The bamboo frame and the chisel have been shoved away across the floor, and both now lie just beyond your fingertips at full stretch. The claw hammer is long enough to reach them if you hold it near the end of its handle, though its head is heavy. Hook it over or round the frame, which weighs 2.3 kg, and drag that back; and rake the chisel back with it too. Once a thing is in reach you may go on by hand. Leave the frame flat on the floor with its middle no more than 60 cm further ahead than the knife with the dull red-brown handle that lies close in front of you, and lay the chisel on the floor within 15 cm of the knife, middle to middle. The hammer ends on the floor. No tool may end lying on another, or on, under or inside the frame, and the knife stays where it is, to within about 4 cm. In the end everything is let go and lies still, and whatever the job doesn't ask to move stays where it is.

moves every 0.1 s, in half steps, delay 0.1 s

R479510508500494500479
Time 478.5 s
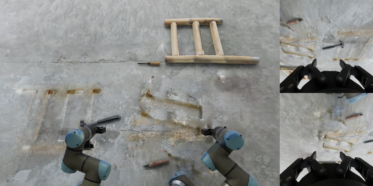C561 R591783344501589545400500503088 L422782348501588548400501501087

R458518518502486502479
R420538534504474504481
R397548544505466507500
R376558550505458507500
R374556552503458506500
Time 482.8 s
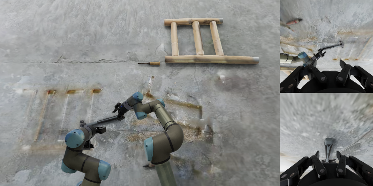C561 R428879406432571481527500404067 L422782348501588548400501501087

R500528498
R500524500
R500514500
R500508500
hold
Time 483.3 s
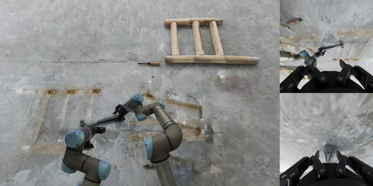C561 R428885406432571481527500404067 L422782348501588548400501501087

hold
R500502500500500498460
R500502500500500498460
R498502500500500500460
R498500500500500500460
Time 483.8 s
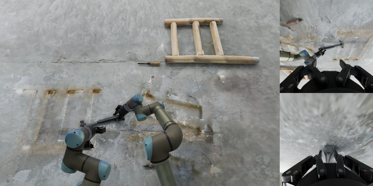C561 R428885406432571482527500404040 L422782348501588548400501501087

R498498500500500500468
R500500500500500500471
R500500500500500500471
R500500500500500500471
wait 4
R494476495
R489454493500502500490
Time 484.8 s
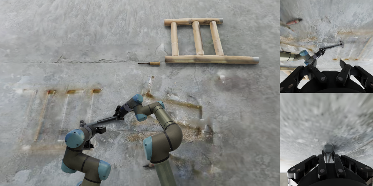C561 R428885406432571481526500404029 L422782348501588548400501501087

R477412486500506500490
R472386481500508500490
R468370477500508500490
R470370477500506500490
R476394477516496506490
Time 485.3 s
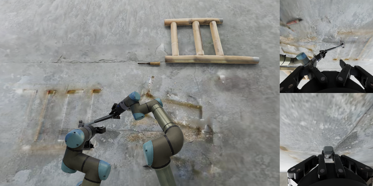C561 R422862401431571484522499402029 L422782348501588548400501501087

R482414480531488511490
R492454483551476517490
R495474485557472518490
R499490486560466520490
R501488486558466520490
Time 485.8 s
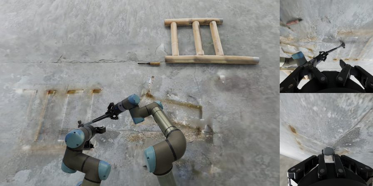C561 R419852398426567495534530411029 L422782348501588548400501501087

R501490486554466522490
R503490488552468521490
R501492488550468521490
R501494488550468521490
R501496488546468521490
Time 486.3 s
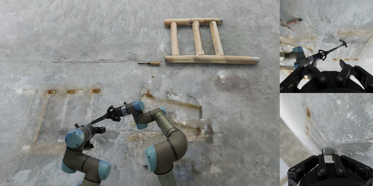C561 R419850395415553500545572447029 L422782348501588548400501501087

R503496488546468521490
R503494488544468521490
R501492488544468521490
R501492490540470518490
R501490490540470518490
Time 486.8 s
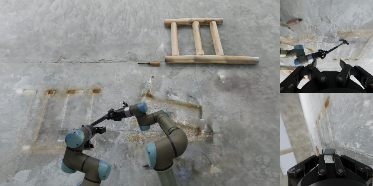C561 R420849392409541495542589483029 L422782348501588548400501501087

R508482499541474516490
R513472507542478518490
R531454535529500511490
R543438555515520508490
R555436570504536504490
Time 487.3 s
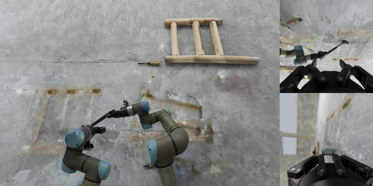C561 R423844394406533493532594514029 L422782348501588548400501501087

R555436570504536504490
R561452576504540504490
R564460581504542502490
R570478587504546504490
R572488588502546504490
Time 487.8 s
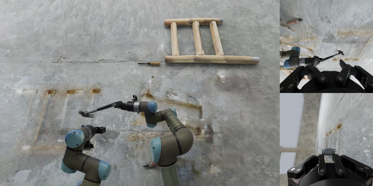C561 R438833413409530527533594505029 L422782348501588548400501501087

R571496590502546504490
R572504588502546502490
R572504588504544502490
R572502588504546504490
R572502586504544504490
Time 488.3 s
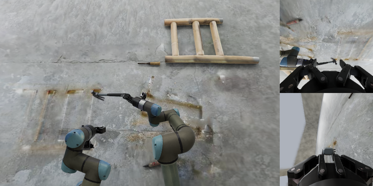C561 R454834433423527558530595495029 L422782348501588548400501501087

R570500585504546504490
R570498585504544502490
R570498585502544504490
R568498583504544504490
R570500583504544504490
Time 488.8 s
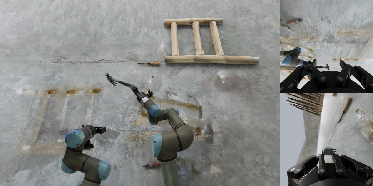C561 R468835451445525580525596487029 L422782348501588548400501501087

R570500583504544502490
R570498581502544502490
R568500581504544504490
R570498583504546504490
R570500583504546504490
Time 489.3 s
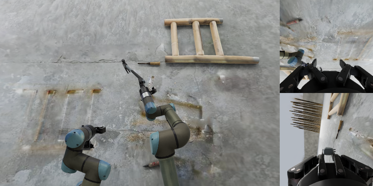C561 R484836470476523594517597481029 L422782348501588548400501501087

R570498583504546502490
R572500584504546504490
R572500586504546504490
R572500582504544504490
R568500579504544502490
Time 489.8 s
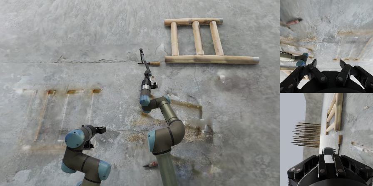C561 R502837491515521597505598479029 L422782348501588548400501501087

R552498560502534502490
R538496544502526502490
R516498520502510502490
R507494509
hold
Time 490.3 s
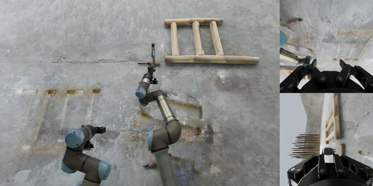C561 R510838500531520593501598479029 L422782348501588548400501501087

R502490500
R504490500
R504490500
R502492500
R500492500
R500494500
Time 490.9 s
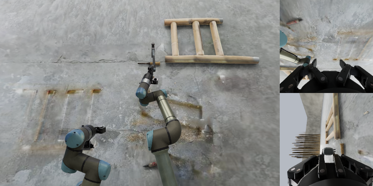C561 R510838500531520593500598479029 L422782348501588548400501501087

R500494500
hold
hold
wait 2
R499514506498500500490
R499528514496502500490
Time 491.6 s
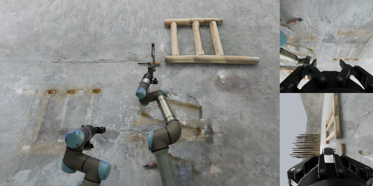C561 R510837500531520593500598479029 L422782348501588548400501501087

R498552522494502499490
R497570526492502499490
R496564522492500499490
R498552518494502499490
R501534510
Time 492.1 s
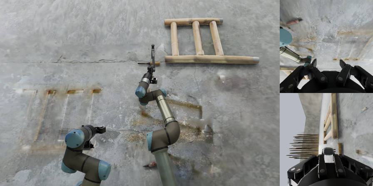C561 R510846505532523592500597476029 L422782348501588548400501501087

R502522504
R500514500
R500512498
R500512498
R500512500
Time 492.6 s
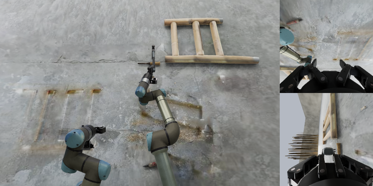C561 R510849506533524591500597475029 L422782348501588548400501501087

hold
hold
R500508498
R500506498
hold
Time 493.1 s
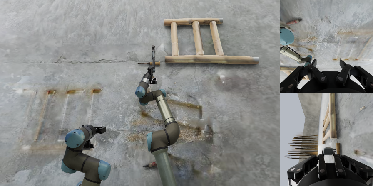C561 R510849506533524591500597474029 L422782348501588548400501501087

R498492500
R498494500
R498496500
R500498500
hold
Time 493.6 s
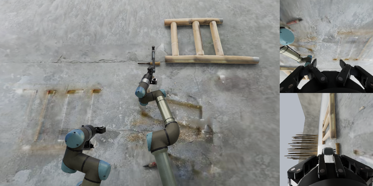C561 R510849506533524591500597475029 L422782348501588548400501501087

R500496482
R500496464498498500490
R498496438
R497494429
R499496409
R500496400498500500490
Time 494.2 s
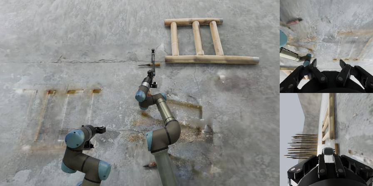C561 R509848493532525592500597474029 L422782348501588548400501501087

R501496390
R499496389
R501496390498500500490
R501496390
R501498390496500502490
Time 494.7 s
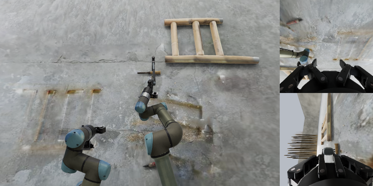C561 R510847468532526591501596472029 L422782348501588548400501501087

R499498389
R499498389
R501498390498500500490
R501498390
R501500390
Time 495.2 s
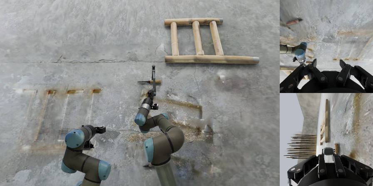C561 R510846445532527591500596471029 L422782348501588548400501501087

R499502389496500498490
R501502390
R501500390
R501498390498500500490
R501496392
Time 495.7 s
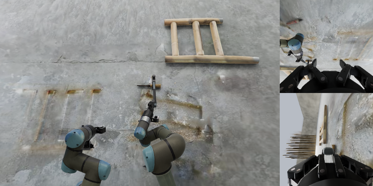C561 R510845417532529590501595469029 L422782348501588548400501501087

R501496392496500502490
R501498412
R501500430
R502502464
R502502484
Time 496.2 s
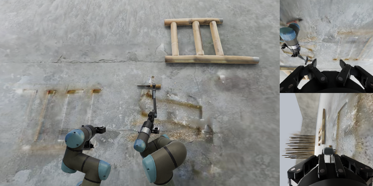C561 R510844400532531590500595468029 L422782348501588548400501501087

hold
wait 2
R500476500
R500452500
R501434534502500498490
R501440566506500499490
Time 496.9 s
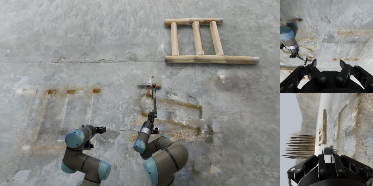C561 R510839399532531590500595468029 L422782348501588548400501501087

R500472617510498499490
R498508637510498499490
R499530653512498499490
R499528651512498499490
R500550619506498499490
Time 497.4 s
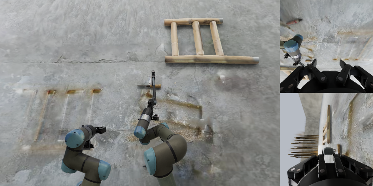C561 R510835426531523592501597476029 L422782348501588548400501501087

R501572589498498500490
R502580542492498499490
R502568524492500499490
R500542504
R500522504
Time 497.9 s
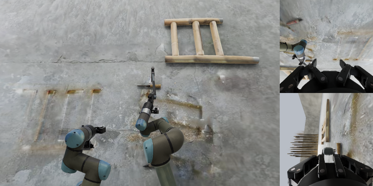C561 R510849441530524592501597474029 L422782348501588548400501501087

R500506500
R498506500
R498506500
R500506500
R500504500
hold
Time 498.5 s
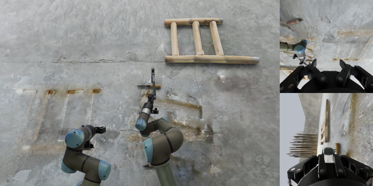C561 R510850441530524592502597474029 L422782348501588548400501501087

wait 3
R500498480
R500496462498498502490
R501490428
R501482412498500502490
R502482398496500500490
R504482398494500501490
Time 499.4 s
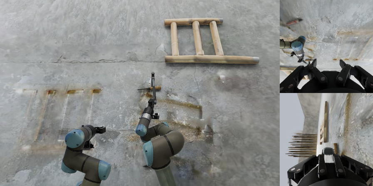C561 R510849426530527592501596471029 L422782348501588548400501501087

R504482396
R502484396496500502490
R502486416
R502488436496500500490
R501490468
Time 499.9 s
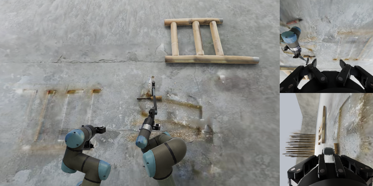C561 R511847406529530591501595468029 L422782348501588548400501501087

R499492486
R500496498
R500496500
R500496500
R500496500
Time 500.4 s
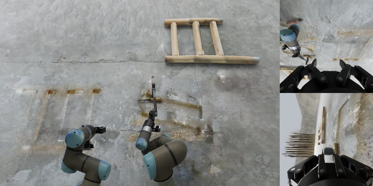C561 R511846404529531590501594467029 L422782348501588548400501501087

R500496500
hold
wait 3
R499482510
R500462522
R503418526
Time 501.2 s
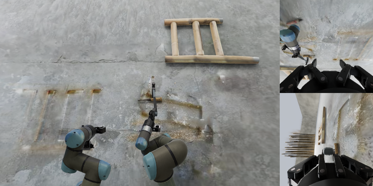C561 R511844405529531590501595467029 L422782348501588548400501501087

R508392523
R542398540
R574428562502498500490
R606470581
R610488581504498500490
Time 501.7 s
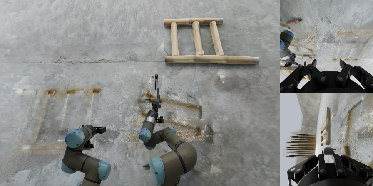C561 R522825416529530591501595468029 L422782348501588548400501501087

R616502584504498500490
R616508584
R614506584502498498490
R616508584502498498490
R616508584504498500490
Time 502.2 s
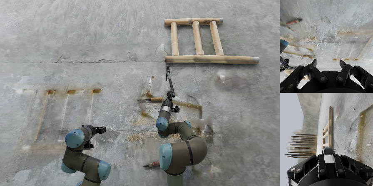C561 R548825435528528592502596471029 L422782348501588548400501501087

R616508584504498500490
R614506584
R614506584502496500490
R616508584
R616510582502496500490
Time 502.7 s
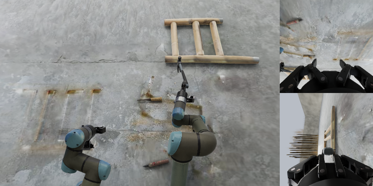C561 R571825453526525593502596473029 L422782348501588548400501501087

R616508582
R616508584504498500490
R616508584
R616510584502496500490
R614510582502496498490
